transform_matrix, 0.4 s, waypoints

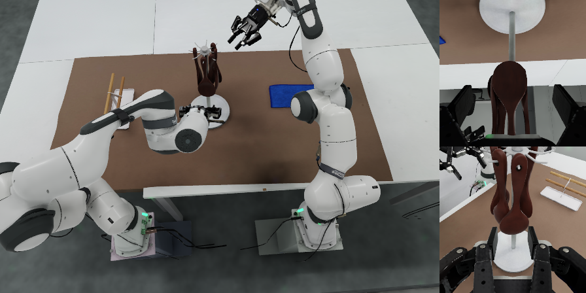R 591 -74 366, -53 71 -46, 80 60 2, 42. L 342 61 298, 76 -6 -65, 9 100 1, 88. Camera -240 -7 1156, 43 1 -90, -3 -100 -2
right matrix: -0.293 0.796 -0.529 0.591 0.353 0.604 0.714 -0.074 0.889 0.022 -0.458 0.366; gripper: 0.042
left matrix: -0.649 0.089 0.756 0.342 0.067 0.996 -0.059 0.061 -0.758 0.012 -0.652 0.298; gripper: 0.088

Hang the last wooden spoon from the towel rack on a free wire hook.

done
